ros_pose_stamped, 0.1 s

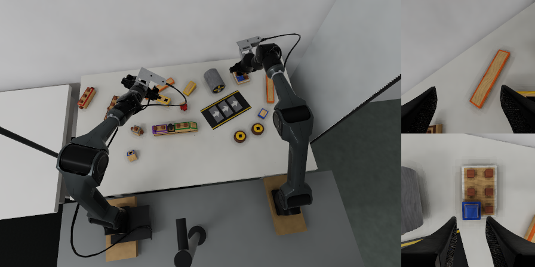R 552 -235 87, 27 5 -96, 21 -98 1, 39. L 500 190 139, 77 -6 -64, -38 -84 -38, 82. Camera -46 -5 908, 37 -2 -93, -9 -100 -2
right_pose: {position: {x: 0.5515, y: -0.2346, z: 0.0872}, orientation: {x: -0.985, y: -0.104, z: -0.138, w: 0.011}}
right_gripper: {position: 0.0388}
left_pose: {position: {x: 0.5001, y: 0.1899, z: 0.1394}, orientation: {x: -0.866, y: 0.264, z: -0.415, w: 0.094}}
left_gripper: {position: 0.0819}

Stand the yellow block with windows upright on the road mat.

right_gripper: {position: 0.0375}
left_pose: {position: {x: 0.4946, y: 0.1652, z: 0.1295}, orientation: {x: -0.860, y: 0.262, z: -0.438, w: 0.013}}
left_gripper: {position: 0.0825}
